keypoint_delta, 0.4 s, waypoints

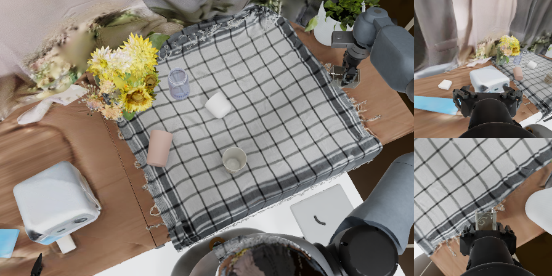R 473 1158 588, 9 100 -1, 14 0 99, 56. L -447 923 2, -1 58 81, 100 -3 4, 103. Camera 1184, 0 95 30, 100 0 0

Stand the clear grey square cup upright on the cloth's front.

R500475500505501542492501460 L500500500496500500505500500
